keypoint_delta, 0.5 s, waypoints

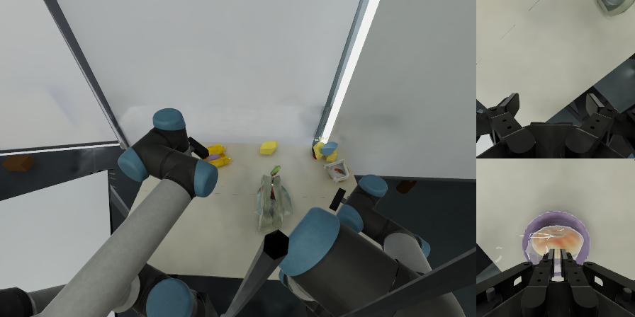R 419 840 400, 0 100 0, 60 0 80, 8. L -180 624 445, -1 100 -1, 71 -1 -70, 85. Camera 979, 0 73 68, 100 0 0

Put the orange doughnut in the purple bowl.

R519513486505500506495500493
